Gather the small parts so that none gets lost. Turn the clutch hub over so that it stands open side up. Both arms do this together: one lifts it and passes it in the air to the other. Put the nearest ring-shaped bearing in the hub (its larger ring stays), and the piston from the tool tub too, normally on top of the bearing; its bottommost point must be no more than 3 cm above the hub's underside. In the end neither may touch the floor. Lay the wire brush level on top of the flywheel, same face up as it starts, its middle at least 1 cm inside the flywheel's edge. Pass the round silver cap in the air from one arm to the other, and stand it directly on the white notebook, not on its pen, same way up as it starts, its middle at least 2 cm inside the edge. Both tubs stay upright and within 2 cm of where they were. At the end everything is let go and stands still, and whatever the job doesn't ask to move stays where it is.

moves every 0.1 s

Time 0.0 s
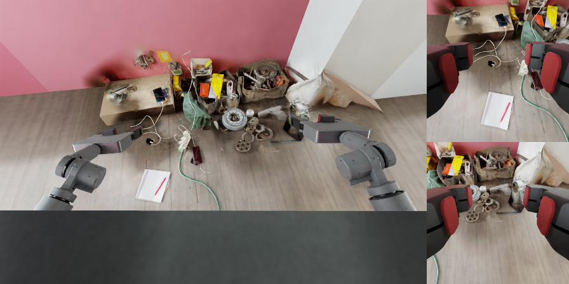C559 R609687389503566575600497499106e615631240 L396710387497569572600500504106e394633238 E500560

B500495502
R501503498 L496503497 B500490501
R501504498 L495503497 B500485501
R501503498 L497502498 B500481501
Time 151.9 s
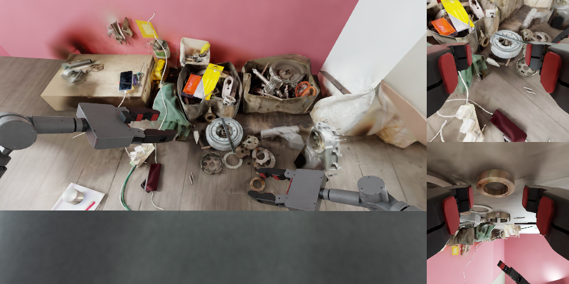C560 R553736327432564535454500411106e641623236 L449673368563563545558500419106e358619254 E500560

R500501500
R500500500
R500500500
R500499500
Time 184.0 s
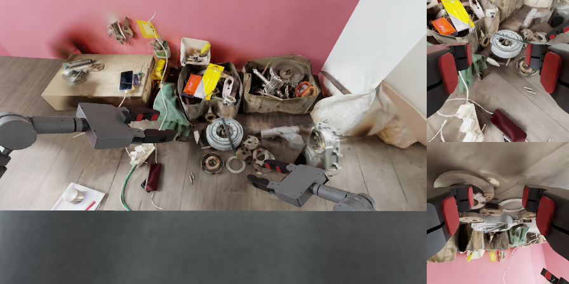C560 R557735342450570552425495434106e635626228 L449673368563563545558500419106e358619254 E500560

R499501492
R499500493
R500500495
R500500497
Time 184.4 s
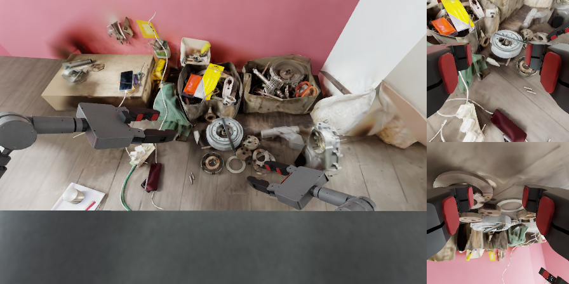C560 R557734340450569552425495434106e635626226 L449673368563563545558500419106e358619254 E500560

R500501498
hold
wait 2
R501499504
R501498508
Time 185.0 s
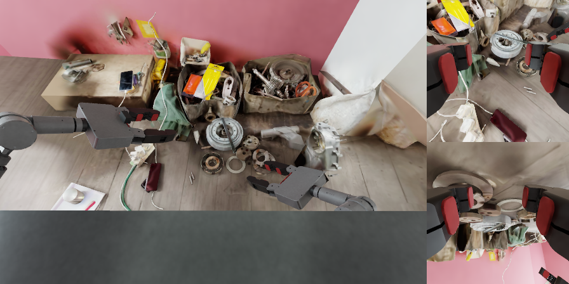C560 R557735341450570552425495434105e635626226 L449673368563563545558500419106e358619254 E500560

R504498509
R507499509499501500500
R507500509
R505500509
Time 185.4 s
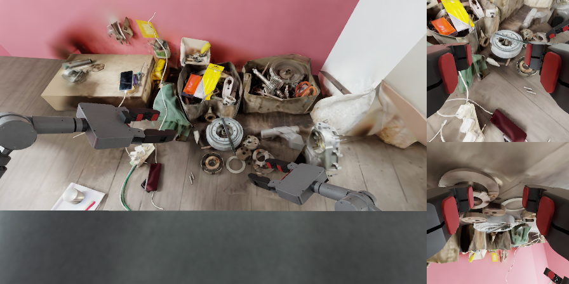C560 R559735344450570551424494435105e636625230 L449673368563563545558500419106e358619254 E500560

R501500507
R495499505
R493499504
R492500504
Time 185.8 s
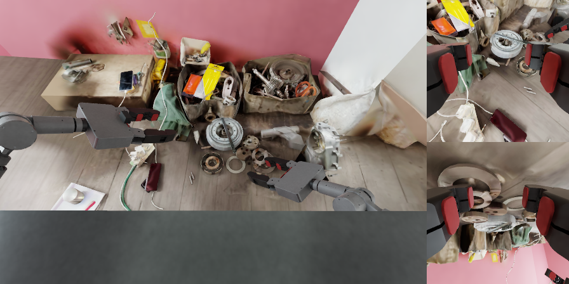C560 R558735346450570551424494435105e635626231 L449673368563563545558500419106e358619254 E500560

R493500504
R493500504
R498489500
R503478496
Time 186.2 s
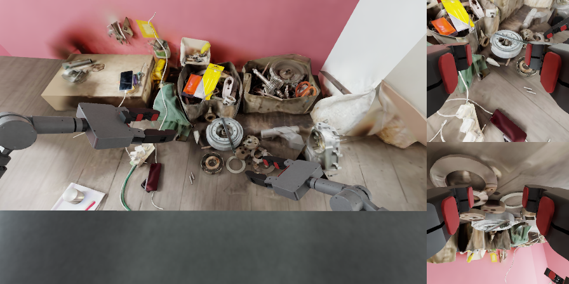C560 R555731347450570551425494435105e633627232 L449673368563563545558500419106e358619254 E500560

R494467488496499495500
R485458483492498490500
R472470476488497485500
R455476472487496484500
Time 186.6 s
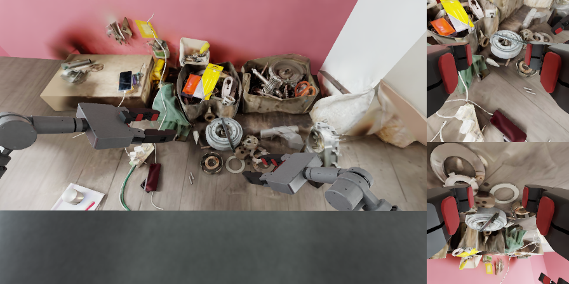C560 R547718338461583539426497433105e623629235 L449673368563563545558500419106e358619254 E500560

R449480471487496485500
R449483473488497486500
R454486478490497488500
R462488481491497490500
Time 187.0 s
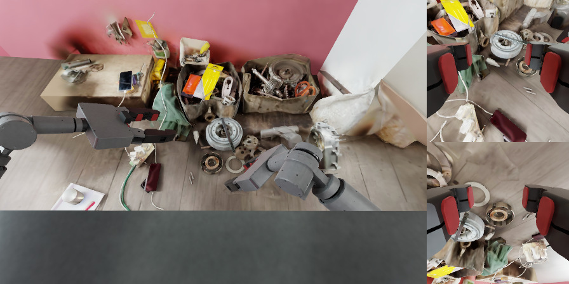C560 R526712327477595522429499430105e599629255 L449673368563563545558500419106e358619254 E500560

R473491486494498493500
R481493490496499495500
R490496496498500498500e492492516
R496498499e503496510
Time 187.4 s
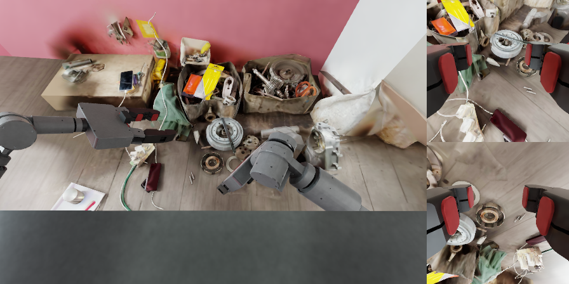C560 R520710324482597517429500429105e589625263 L449673368563563545558500419106e358619254 E500560

hold
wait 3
B503497495
B508497490
B513496486
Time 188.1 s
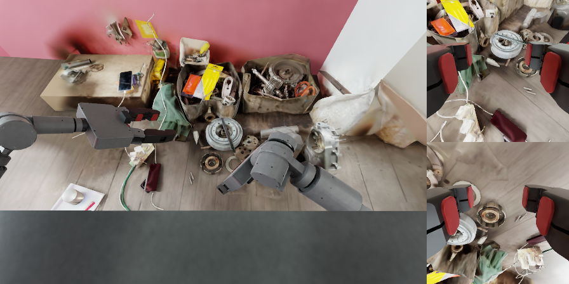C560 R520710324482597517429500429105e589625263 L449673368563563545558500419106e358619254 E500560

B517496484
B519496482
B520496482
B520497482
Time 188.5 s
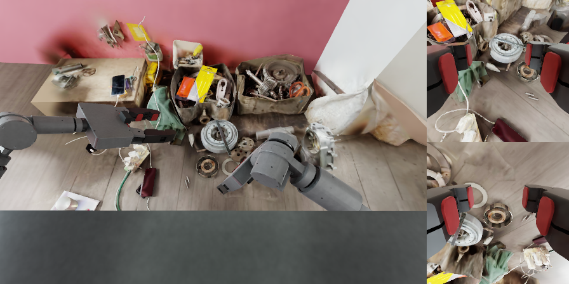C560 R520708327483597517429500430105e588623266 L449671372563563544557500418106e357617259 E500560

B520498482
B520498482
B520499481
B521499481
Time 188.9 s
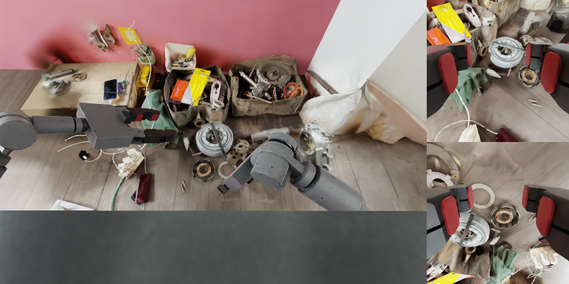C559 R515708329483597517429500430105e584623268 L445671374563563544557500418106e353618261 E500560

B521499481
B521500481
B521500481
B521500481
